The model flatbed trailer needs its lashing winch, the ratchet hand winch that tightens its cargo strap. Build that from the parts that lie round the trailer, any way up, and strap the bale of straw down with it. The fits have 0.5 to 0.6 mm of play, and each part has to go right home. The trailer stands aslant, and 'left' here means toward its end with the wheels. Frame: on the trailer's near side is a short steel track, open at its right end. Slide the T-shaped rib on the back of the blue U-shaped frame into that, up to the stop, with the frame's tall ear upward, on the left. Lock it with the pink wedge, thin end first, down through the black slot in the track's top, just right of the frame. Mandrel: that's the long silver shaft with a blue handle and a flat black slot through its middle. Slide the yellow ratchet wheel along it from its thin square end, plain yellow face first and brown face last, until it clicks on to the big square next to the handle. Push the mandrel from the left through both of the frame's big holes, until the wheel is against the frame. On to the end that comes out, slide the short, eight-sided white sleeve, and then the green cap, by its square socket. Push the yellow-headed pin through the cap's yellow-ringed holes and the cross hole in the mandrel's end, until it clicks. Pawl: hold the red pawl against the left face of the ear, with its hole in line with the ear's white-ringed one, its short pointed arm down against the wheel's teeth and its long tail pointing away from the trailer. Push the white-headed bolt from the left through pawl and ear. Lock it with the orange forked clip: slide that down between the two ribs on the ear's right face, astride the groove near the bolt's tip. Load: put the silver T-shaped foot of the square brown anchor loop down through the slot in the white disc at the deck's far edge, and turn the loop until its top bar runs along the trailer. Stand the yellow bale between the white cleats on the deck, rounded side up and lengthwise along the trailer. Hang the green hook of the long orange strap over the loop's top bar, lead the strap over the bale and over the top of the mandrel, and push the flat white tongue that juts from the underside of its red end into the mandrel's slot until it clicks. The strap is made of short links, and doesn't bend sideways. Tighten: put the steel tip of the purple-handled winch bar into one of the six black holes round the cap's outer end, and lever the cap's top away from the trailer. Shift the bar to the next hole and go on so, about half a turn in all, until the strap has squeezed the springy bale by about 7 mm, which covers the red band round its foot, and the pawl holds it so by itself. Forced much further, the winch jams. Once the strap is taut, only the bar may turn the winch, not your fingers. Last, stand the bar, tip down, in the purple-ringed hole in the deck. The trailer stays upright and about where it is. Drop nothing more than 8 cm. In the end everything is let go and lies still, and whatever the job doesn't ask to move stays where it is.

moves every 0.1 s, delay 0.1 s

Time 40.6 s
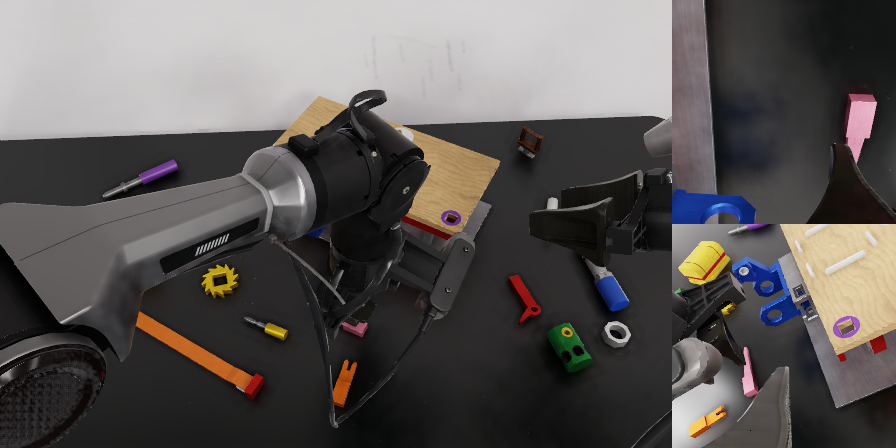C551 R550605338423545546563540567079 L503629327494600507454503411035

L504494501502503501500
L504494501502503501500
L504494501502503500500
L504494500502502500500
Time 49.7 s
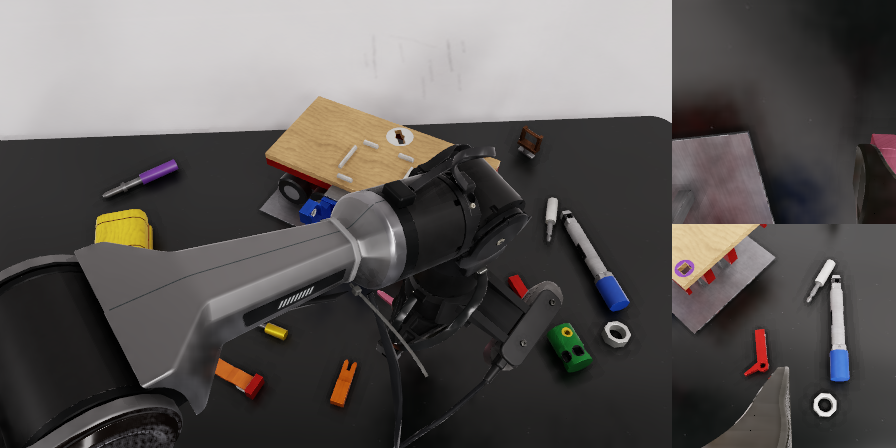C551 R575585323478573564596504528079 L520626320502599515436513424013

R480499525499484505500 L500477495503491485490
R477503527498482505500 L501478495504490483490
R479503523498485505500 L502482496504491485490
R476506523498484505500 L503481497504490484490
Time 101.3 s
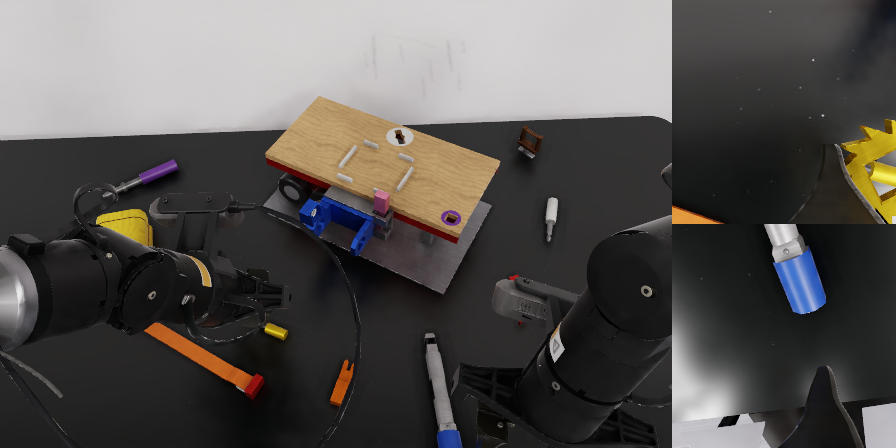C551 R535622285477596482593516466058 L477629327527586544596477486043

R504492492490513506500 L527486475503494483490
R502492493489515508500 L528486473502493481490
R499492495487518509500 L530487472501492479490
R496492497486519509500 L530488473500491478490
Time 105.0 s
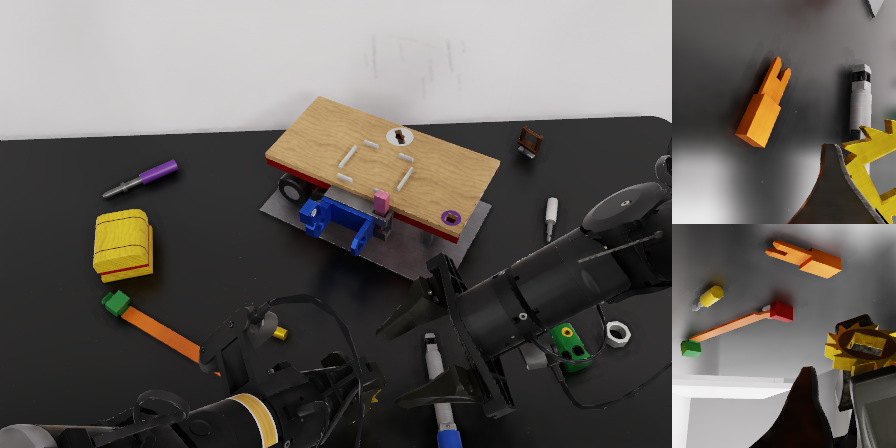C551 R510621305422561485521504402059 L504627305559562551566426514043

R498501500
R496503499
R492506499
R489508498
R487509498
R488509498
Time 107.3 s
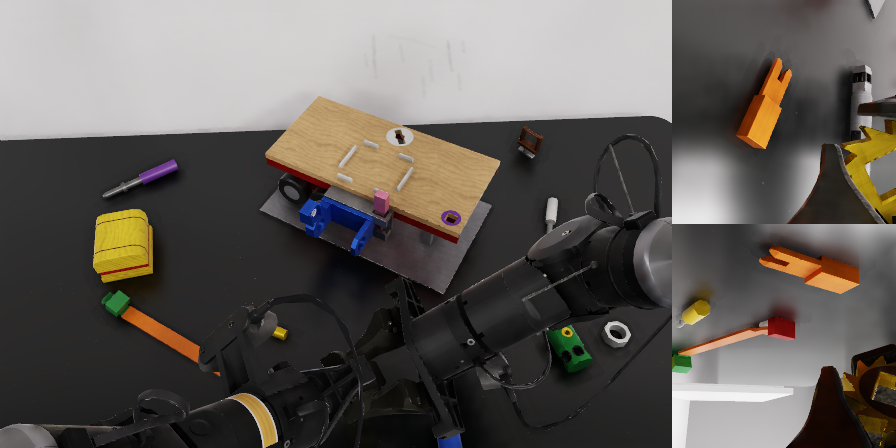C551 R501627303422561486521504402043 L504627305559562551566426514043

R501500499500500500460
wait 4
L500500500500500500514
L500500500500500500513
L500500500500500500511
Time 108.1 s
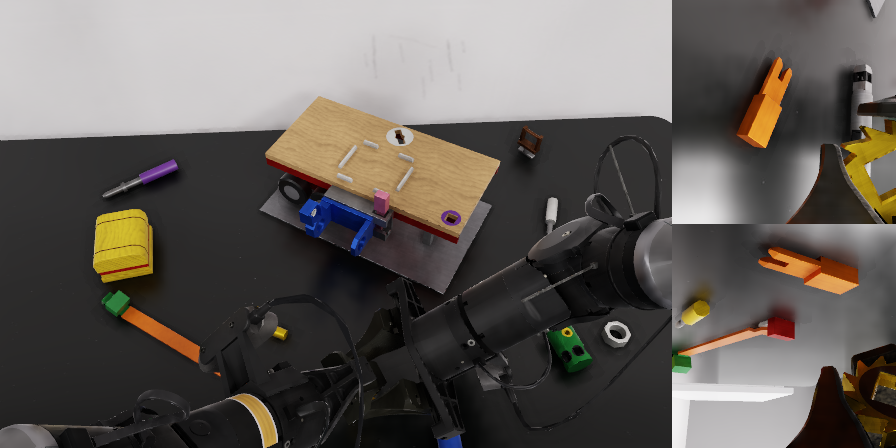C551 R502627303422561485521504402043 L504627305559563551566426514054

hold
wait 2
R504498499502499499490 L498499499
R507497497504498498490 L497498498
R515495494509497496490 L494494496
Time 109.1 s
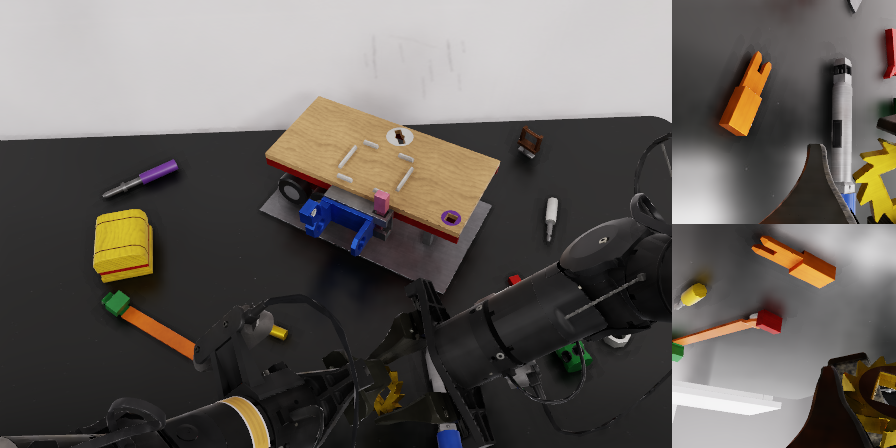C551 R509624299427568492529520406043 L503622302561561550566425511054

R530493495522492490490 L490498482502510509500
R528493498522492490490 L497502480504515511500
R526493499523492490490 L502505480506518513500
R525493501523492490490 L505506480508521514500
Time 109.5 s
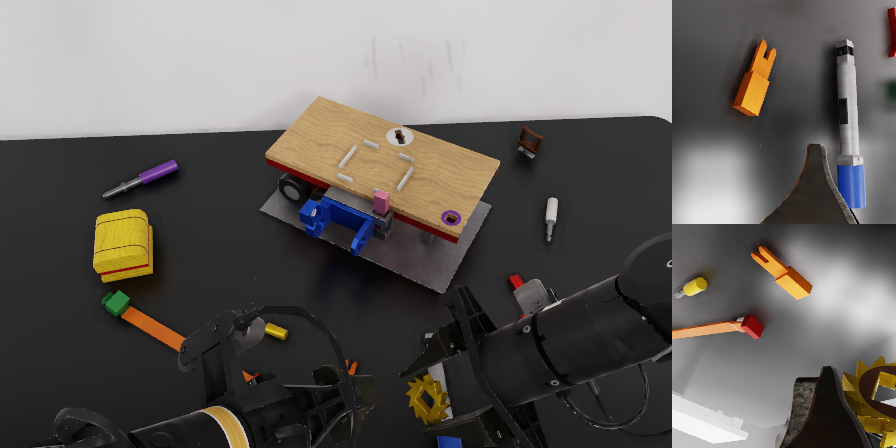C551 R518621297435576503539537416043 L501622297561565545573432500054

R523493502523492490490 L506504481509522514500
R521493504523492490490 L507503483509521513487
R519493506523492490490 L507503484509521513487
R517493509524492490490 L506502485509521512493
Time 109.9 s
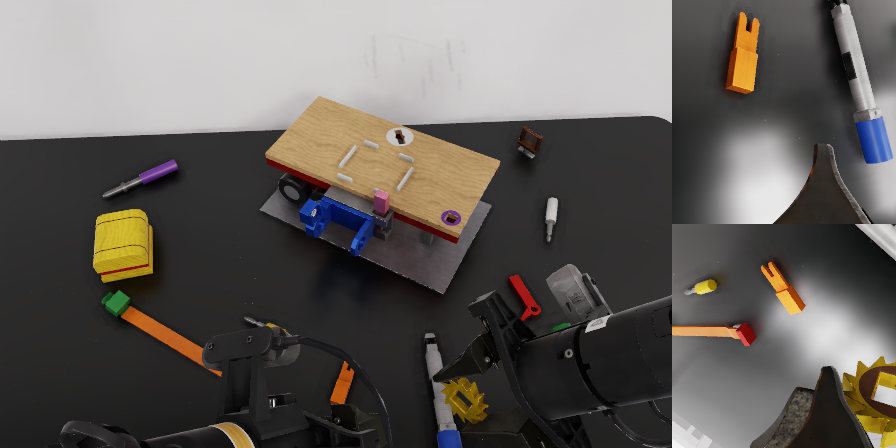C551 R525618297441579516550551430043 L504623292561569538579444476043

R516493510524492490490 L505503485508521512500
R514493513524492490490 L504505485508522513500
R512492514524492491490 L504505485509522513500
R509492517524492491490 L503506486509522513500
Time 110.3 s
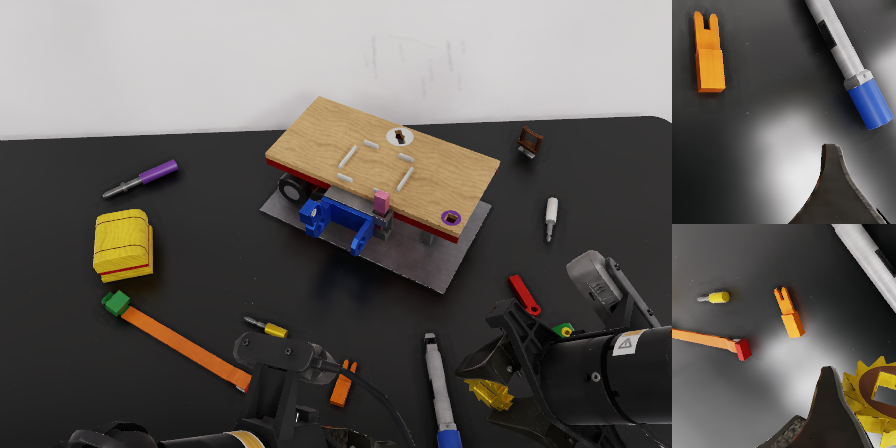C551 R530616299448579531561560449043 L506623288561573531577456454042

R508492518524492491490 L503507487509522513500
R506492520524491490490 L502507488509522513500
R504492521524491491490 L501506489510522513500
R501491523525492491490 L501506489509522513500
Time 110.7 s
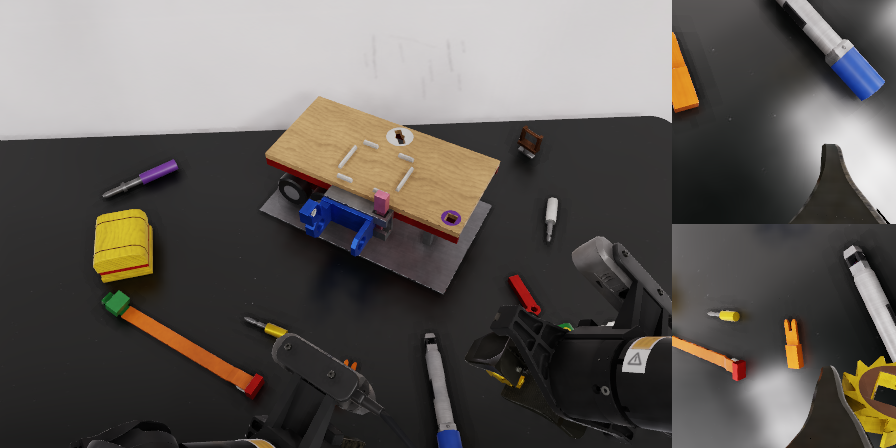C551 R532615304452576544572563470043 L507624284558577526568471432042

R500491525525492491490 L501507489509521513500
R497491527525492491490 L501507490509521513500
R495493527524492491490 L500507491509521513500
R492495528524492491490 L500506492510521513500
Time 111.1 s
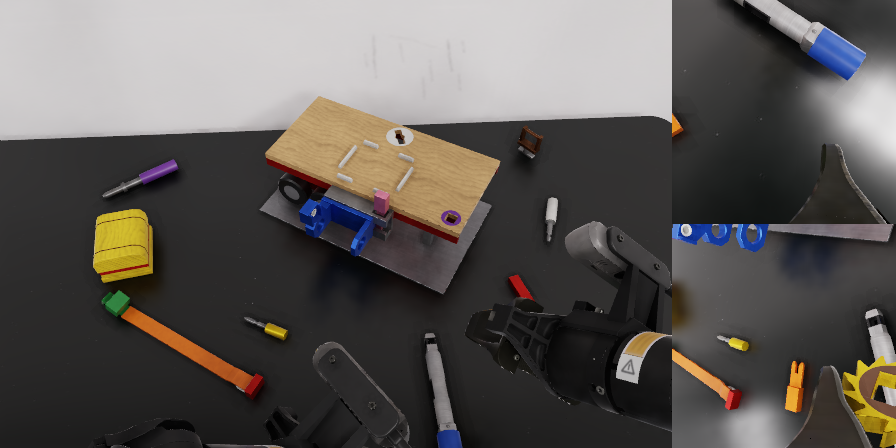C551 R532613311454567558579561493043 L508625282554582521554486417042

R491495529525492491490 L499506492510522513500
R491495531524492491490 L499506493510521513500
R490494533524492491490 L499506494510522513500
R487494531523492492490 L499505495510521513500
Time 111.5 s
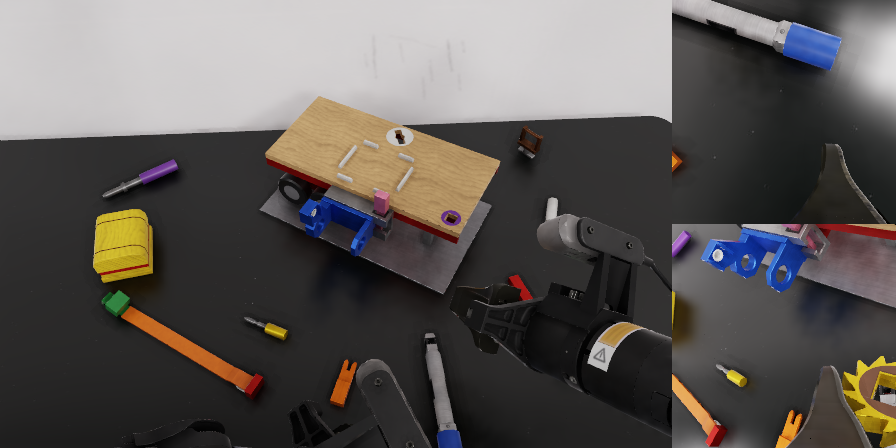C551 R530613319454557568584552514043 L509626280549585518534501406042

R486494531522492493490 L499505496510521513500
R488493526518494495490 L499505497509521513500
R489492522514495496490 L499505498509521513500
R492491515510497498490 L498505498510522513500
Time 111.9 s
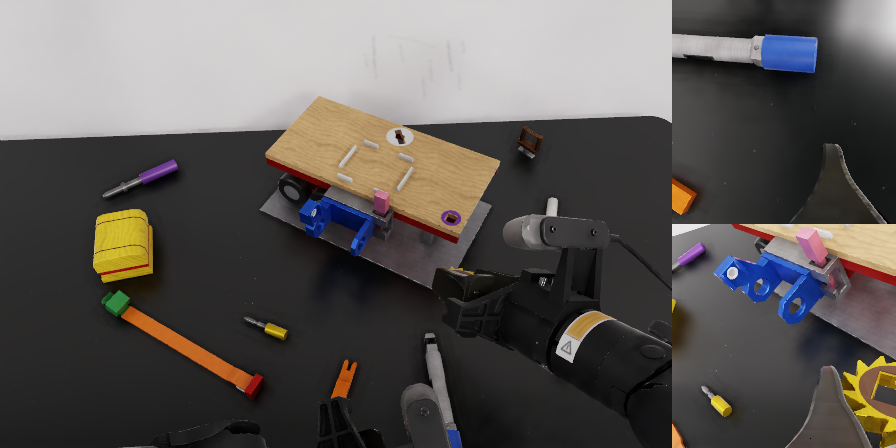C551 R527614326453548574587542527043 L511626279543589517511513402042

R494492511507498499490 L498505498510522513500
R496493508505499500490 L499505499510521514500
R496494507504499500490 L499505501510521514500
R496494506503499501490 L499504502510521514500
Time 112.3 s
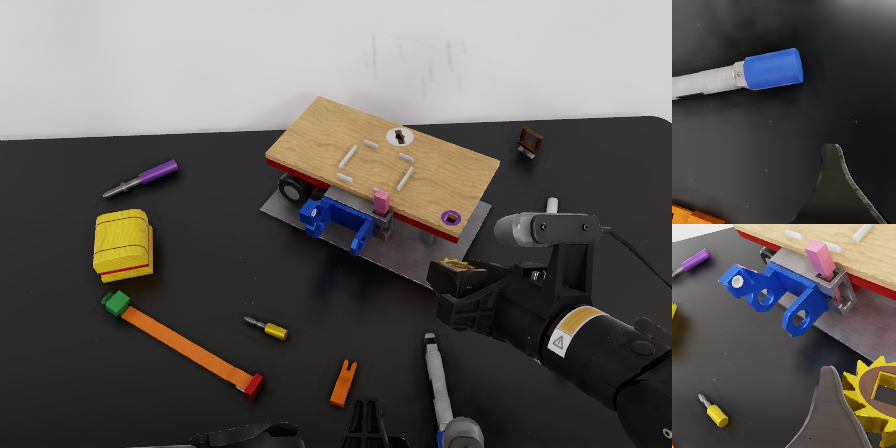C551 R526614327453547575587540529043 L512627279536592518486524404042

R496493506503499501490 L499504502510521514500
R497494505 L499504502509520514500
R499496504 L499504503509520514500
R500499502 L500503504509520514500
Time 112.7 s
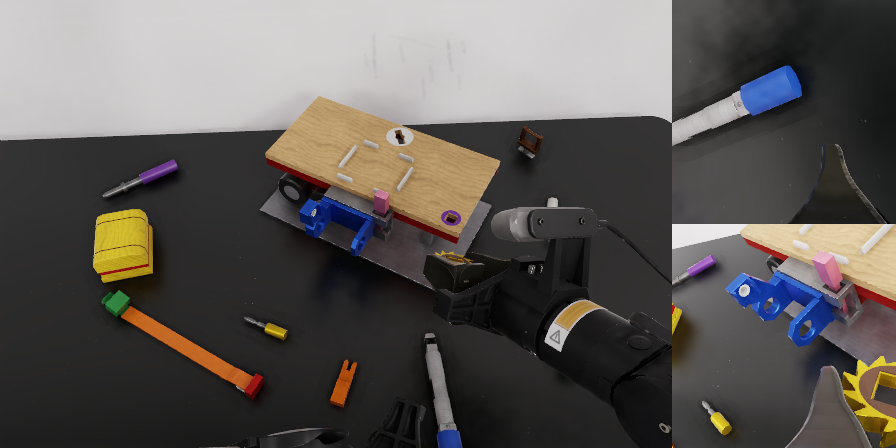C551 R526612329452544576586540531043 L513627279529594520462530413042

L500503505510521514500
L500503505510520514500
L500503506510520515500
L500502507510520515500
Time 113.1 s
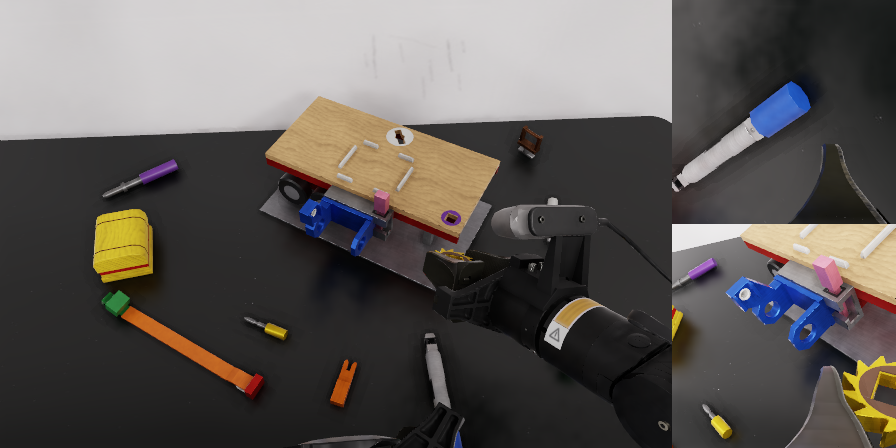C551 R526612329452544576586540531043 L515627281522595524440532427042

L501502507509520516500
L501502508509520516500
L502502508509519516500
L502501508510519516500
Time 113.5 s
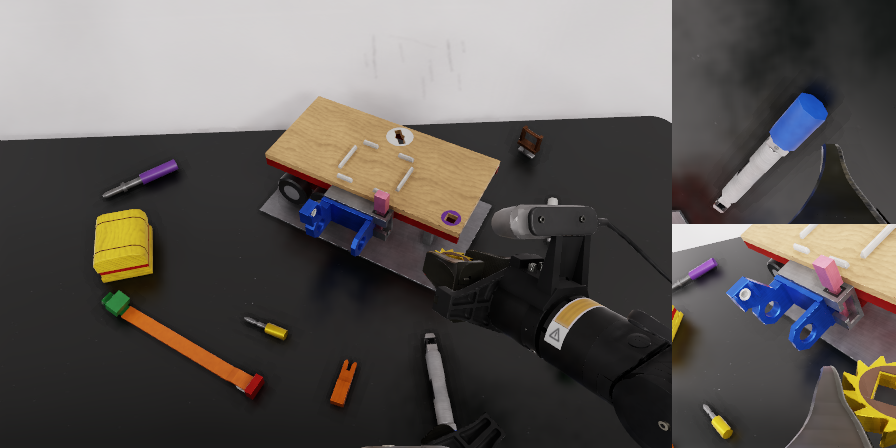C551 R526612329452544576586540531043 L518627283515595529421529445042

L502501508510519516500
L502501509510519517500
L502501510510519517500
L502500510509518517500
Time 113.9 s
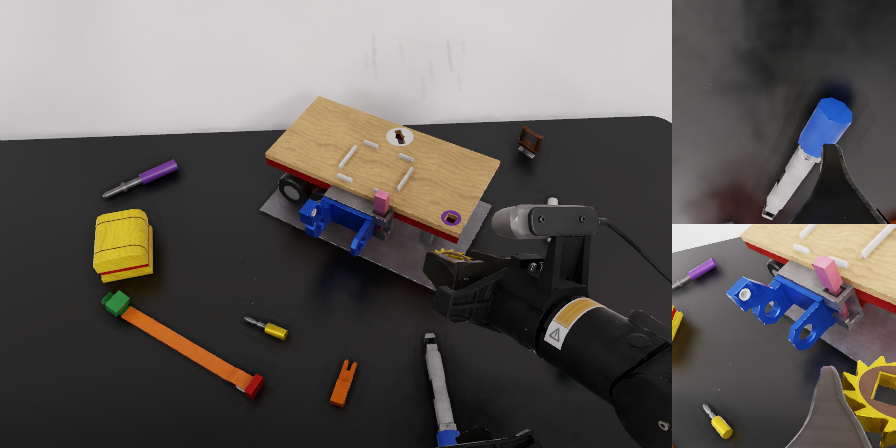C551 R526612329452544576586540531043 L522628285508593536408521466042

L502500509508516516500
L500500508507512513500
L500500507506510512500
L500500507506510512500
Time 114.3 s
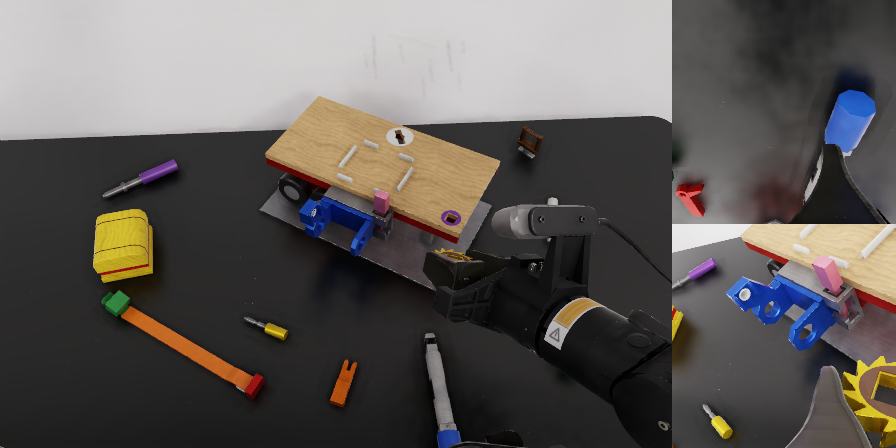C551 R526612329452544576586540531043 L524628287504591542402512482042

L500500506506509512500
L498500505505508510500
L497500505504506509500
L496500504503503507500
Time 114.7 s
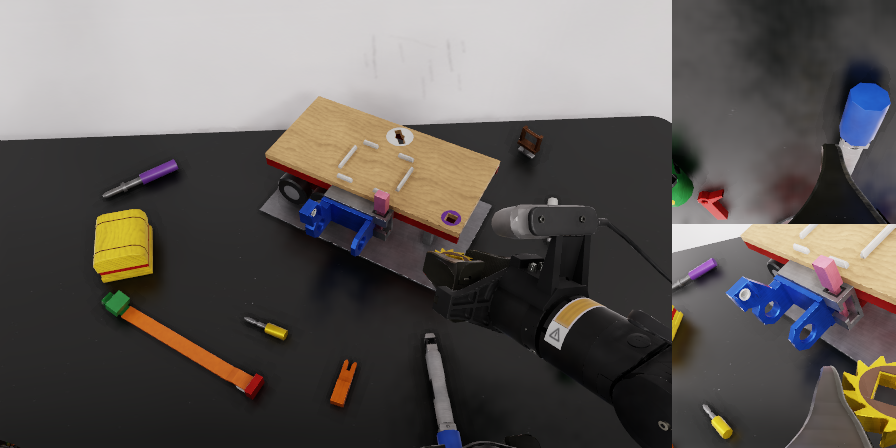C551 R526612329452544576586540531043 L526628288501589545400505492042

L495500504502502505500
L494500503502501504500
L494500502502500504500
L494500502502500504500
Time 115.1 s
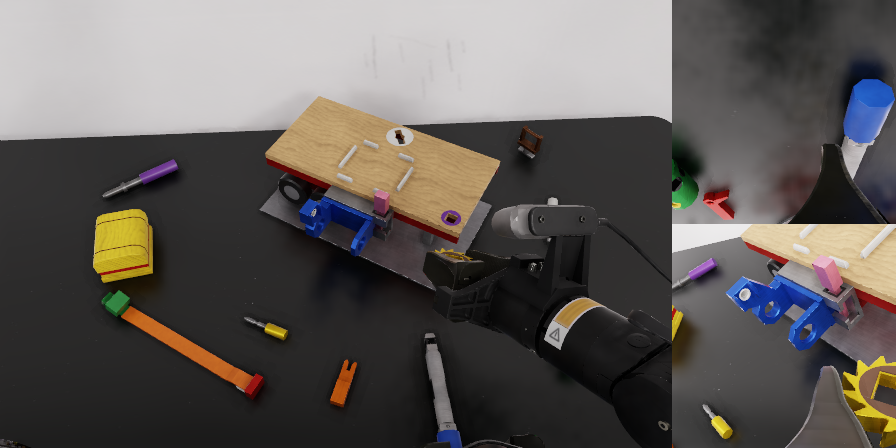C551 R526612329452544576586540531043 L526628288500589546400503494042

L493500502501500504500
L495500502
L497500501
L498500501
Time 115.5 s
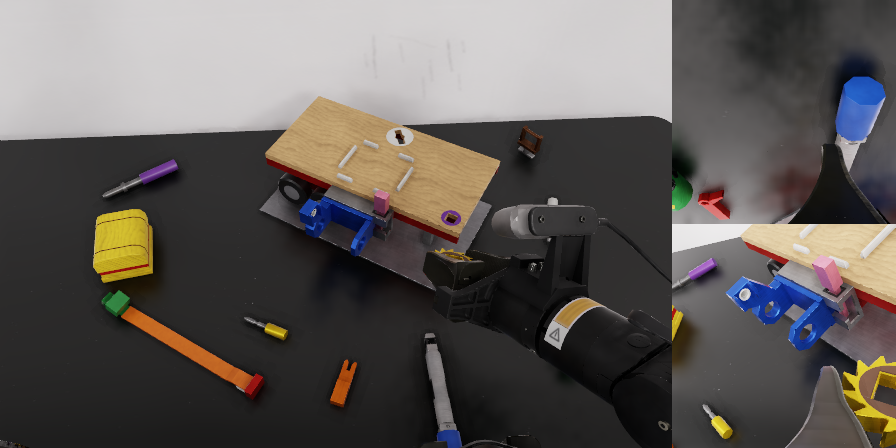C551 R526612329452544576586540531043 L525628288497588547400500494042

hold
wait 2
L500504503
L500509505500499499500
L500517508
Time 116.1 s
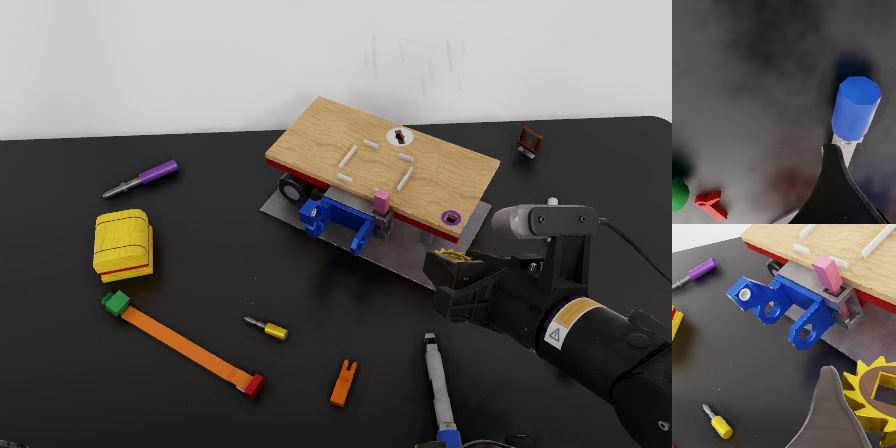C551 R526612329452544576586540531043 L525628289497588547400499494042

L501521509
L500521508
L500519506
L499516505
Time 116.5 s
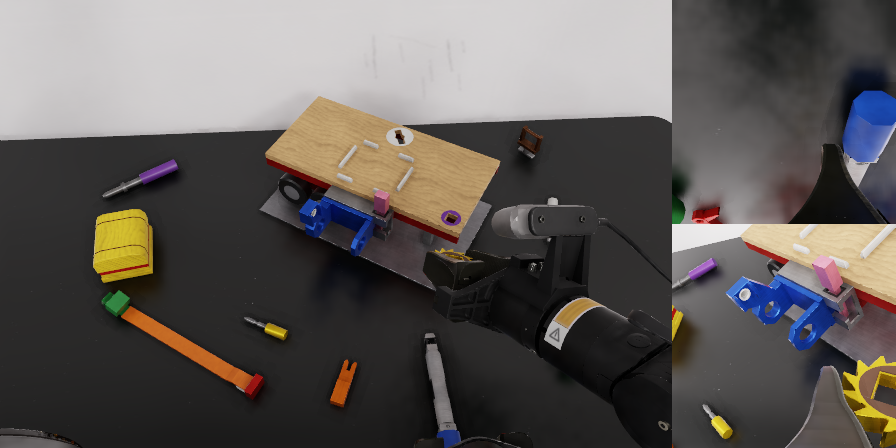C551 R526612329452544576586540531043 L525634291497588548400500494042

L499514504
L499513504
L499511504
L499511503
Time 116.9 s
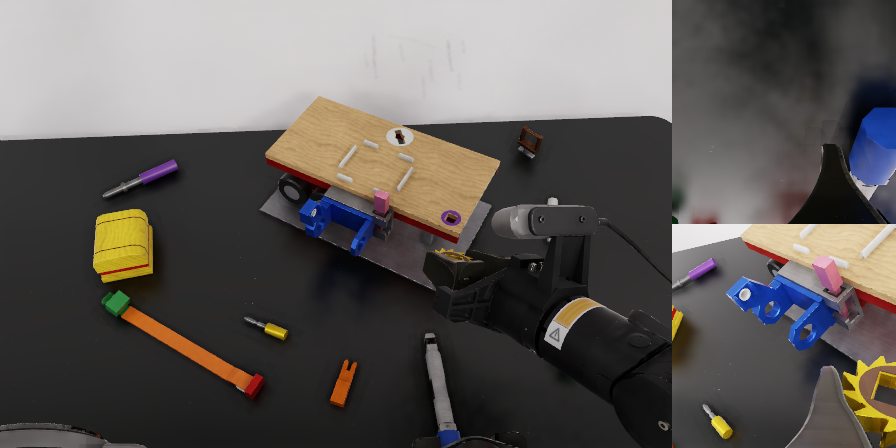C551 R526612329452544576586540531043 L525637292497588548400500495042

L499511503
L499510503
L499508502
L499505501
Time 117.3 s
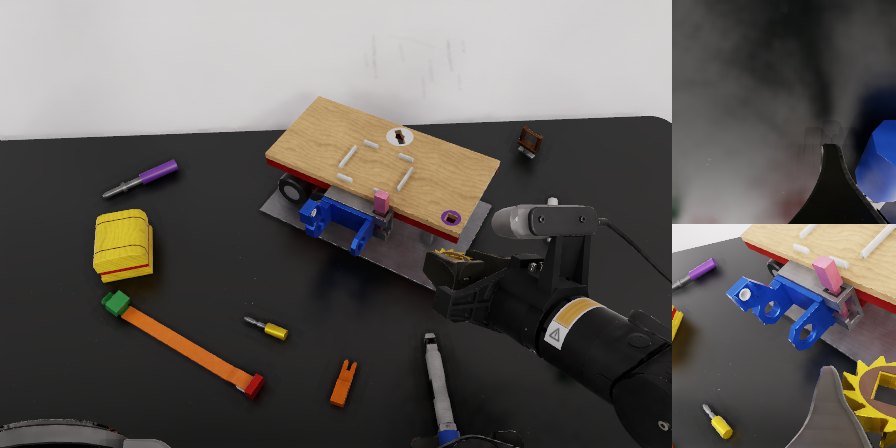C551 R526612329452544576586540531043 L525640293497588548400500495042

L498504500
L498503500
L498503500
L499503500
L499502500499499499460
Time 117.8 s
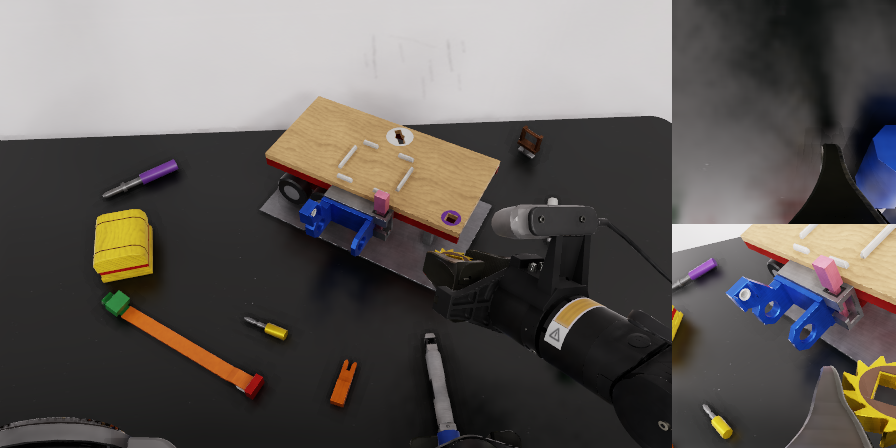C551 R526612329452544576586540531043 L525640293497588547400500494042

L500501500500499500460
L500500500500499500473
L500500499500499500480
L500500499500500500480
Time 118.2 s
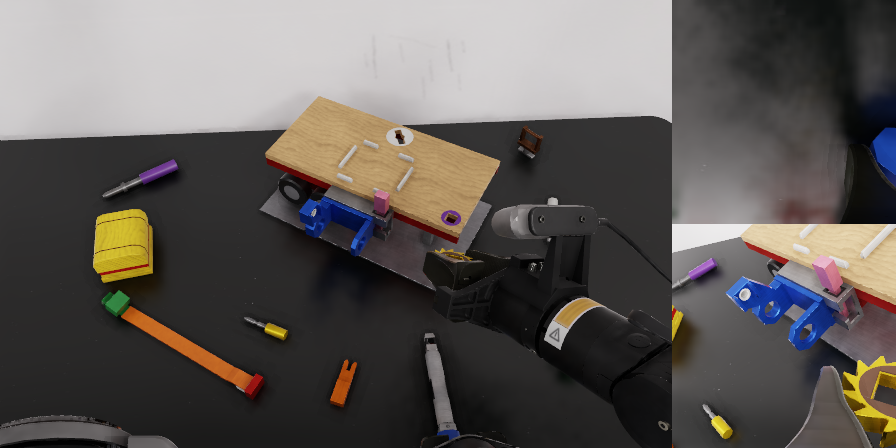C551 R526612329452544576586540531043 L525640293497588547400500494021

L500500500500500500480
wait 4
R502498502499502500490 L500497499
R504497504497504501490 L500493499
R508495509493508502490 L494485498501503501490
R511491512490511503490 L489477498501505502490
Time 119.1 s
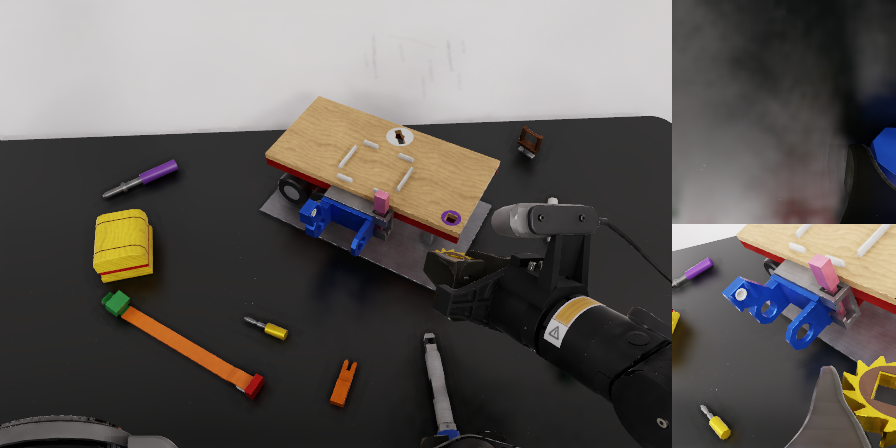C551 R526612330454546576587541527043 L525640293497588547400500494021

R510490511487512505490 L478470497503509504490
R508491508485511506490 L470467496504512505490
R505494504487508505490 L474473496504510505490
R501495500486505506490 L472476497505513505490
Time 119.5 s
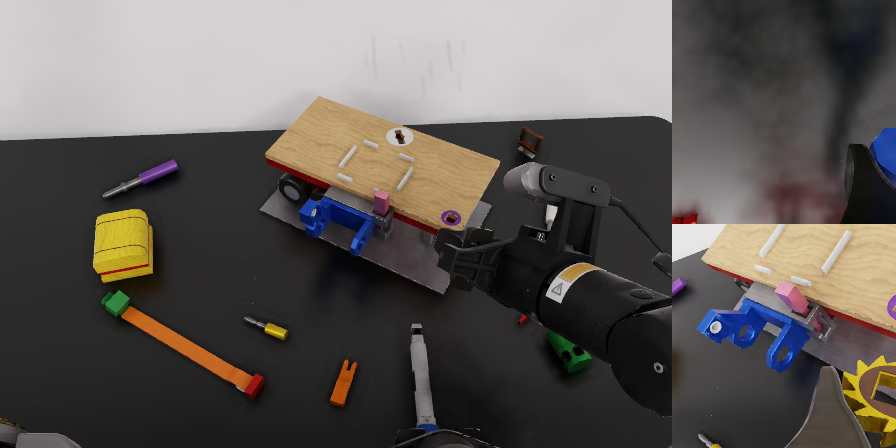C551 R529610334461555574587549509043 L516632293497587549400495503021

R497496498485504507490 L469476498506515506490
R496496498487503506490 L472479499506515505490
R491497496485503508490 L473479501507517505490
R488498494482502509490 L472478503507519505490
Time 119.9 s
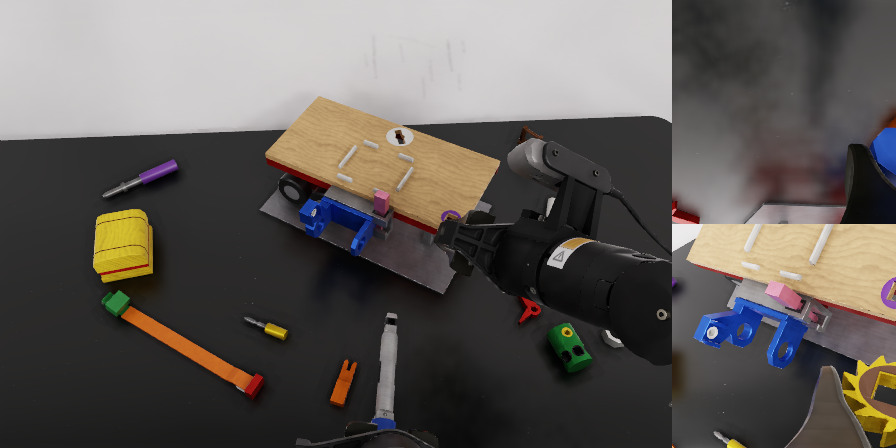C551 R529610333460563567584555498043 L506627292498584554402488516021

R482499492479501510490 L472476507509522506490
R480502491479500510490 L477476510510521505490
R485503492484499507490 L486482509508516503490
R484503491485498507490 L493483510507513503490
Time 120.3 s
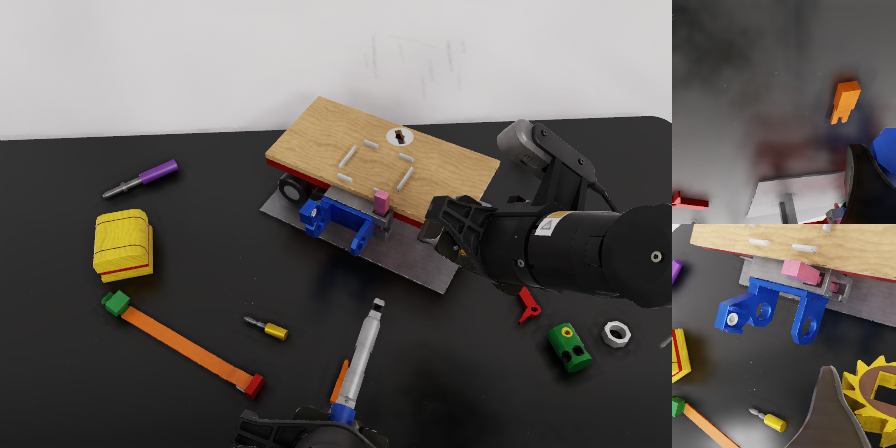C551 R523610332454571554578561485043 L497621294505579561409479535021

R482502491485497508490 L496484510507512502490
R481501492486497508490 L496484510506511502490
R483500492488497507490 L498487508505509501490
R485500493490497506490 L500489506504506501490
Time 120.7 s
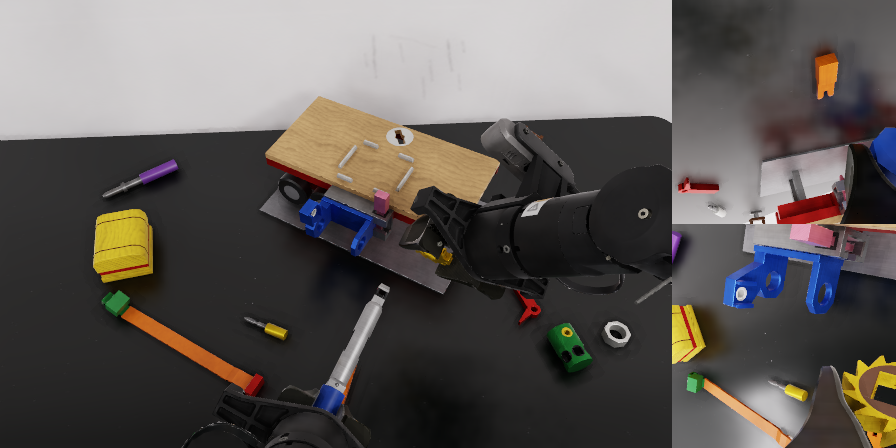C551 R519610330448574543573564478043 L496618297509576564413475543021

R487500494491497506490 L501491505503505500490
R488499494492497505490 L501491504503504500490
R489499495494497505490 L501492504502504500490
R489498495494497504490 L501493503502503499490
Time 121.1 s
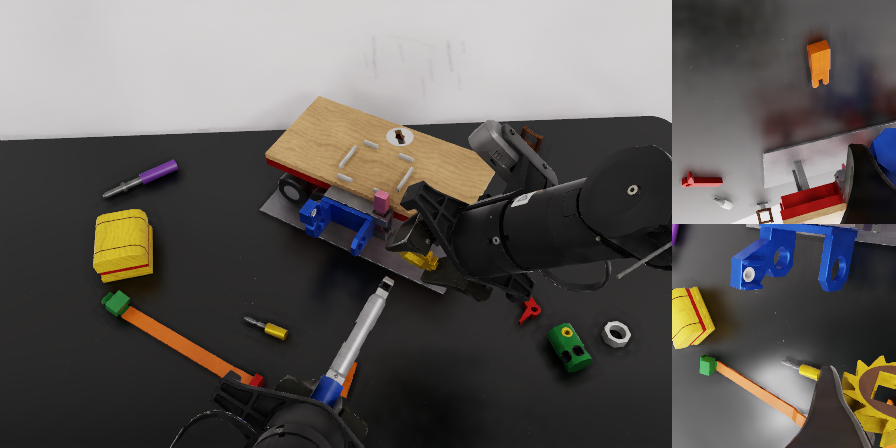C551 R516611329444574536570566474043 L496616298511575565415473545021

R489498495494497505490 L501494502
R492498496495498504490 L501495501
R494498496497498503490 L502495501
R496498497 L502495501
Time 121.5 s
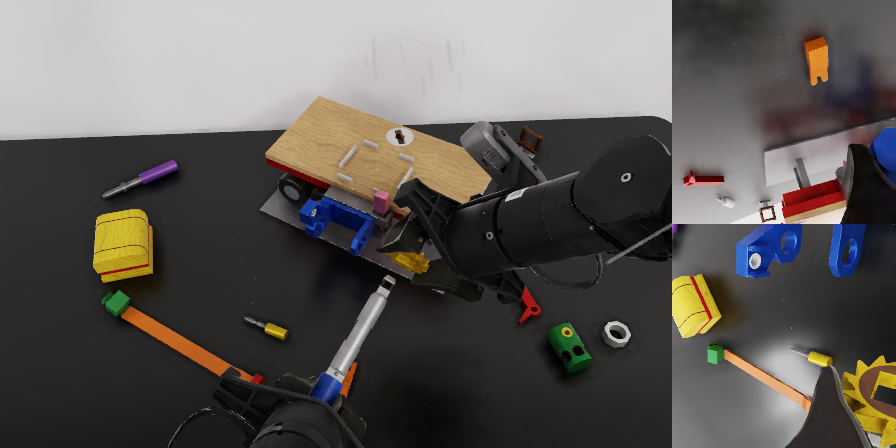C551 R514611328441574533569567471043 L496616298511575566416472546021

R496498497 L501495501
R496498497 L501497501
R497498497
R497498498
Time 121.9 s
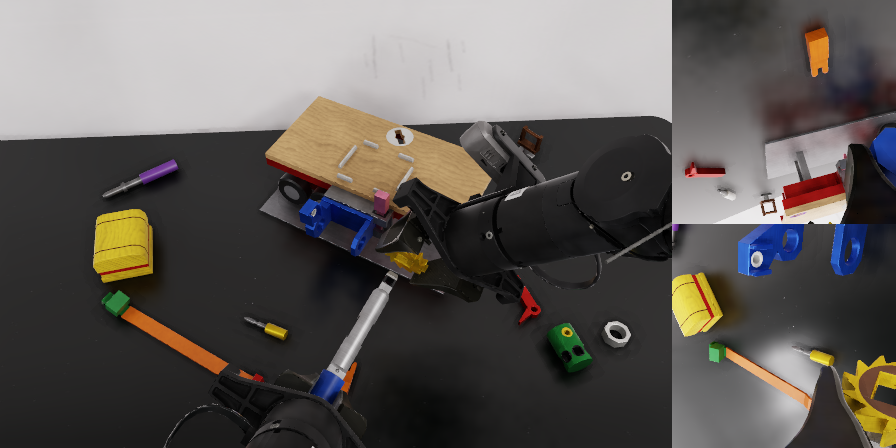C551 R513610328441574532568567472043 L496615298513574566416473547021

R498499499
hold
hold
hold
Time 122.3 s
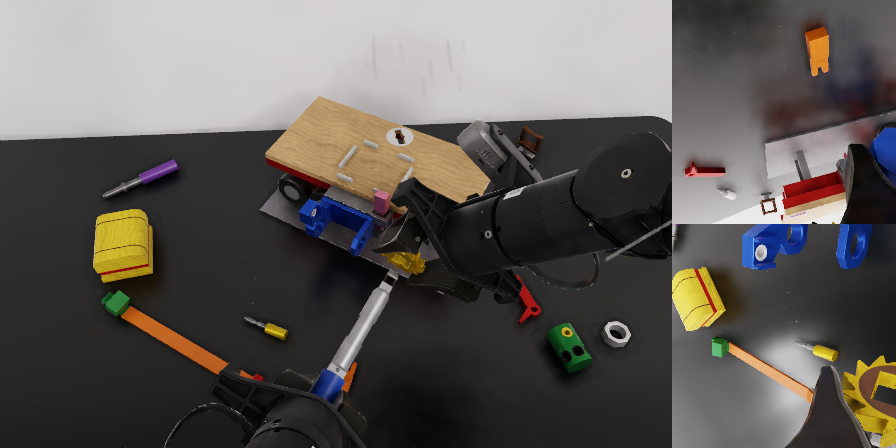C551 R513610328440574531568568472043 L496615298513574566416473546021

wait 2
R499500498
R498500496500500499490
R497500494
R496500492
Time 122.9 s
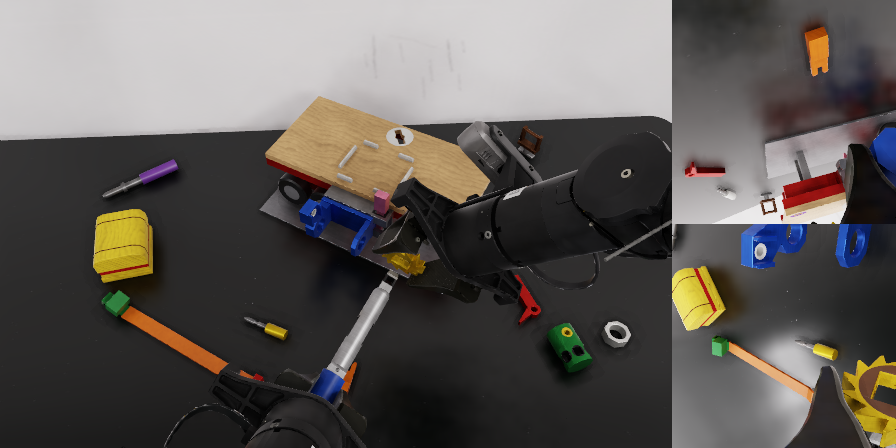C551 R513610327440574531568567471043 L496615298513574566416473547021

R496500492
R497500493501501499490
R498500492
R498500493
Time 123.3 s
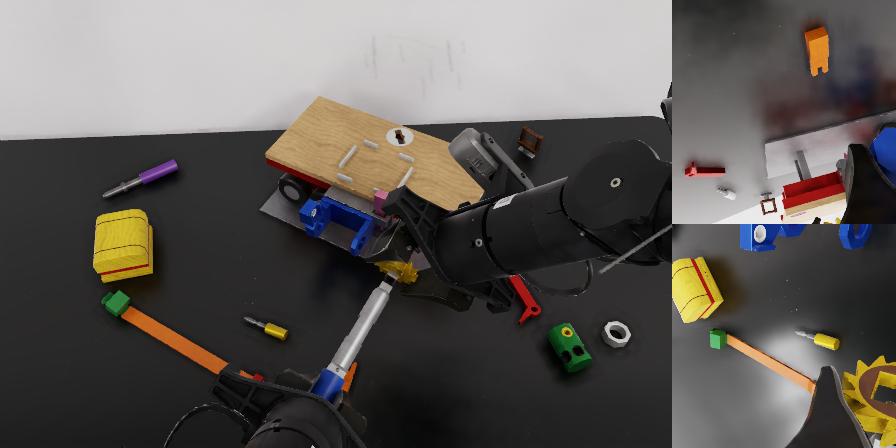C551 R511611325440574530568567471043 L496615298513574566416473547021

R498500492
R498500492
R499501493
R498501493
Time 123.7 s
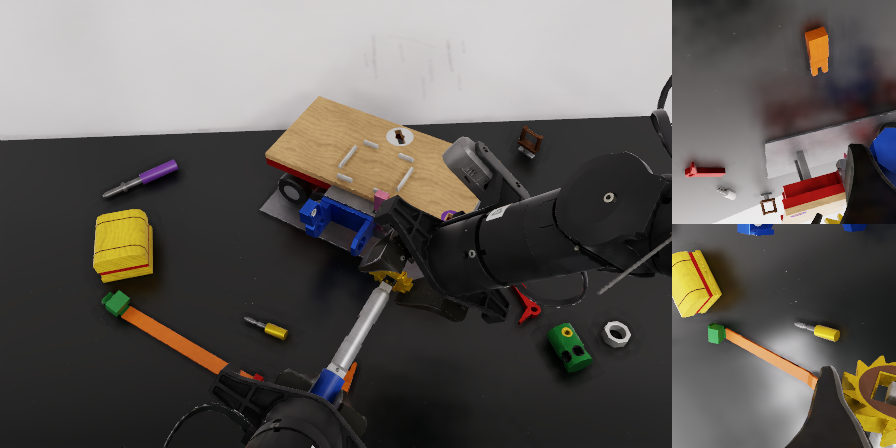C551 R509611323440575530569567471043 L496615298513574566416473547021

R498501493
R498500493
R499500492
R498500492
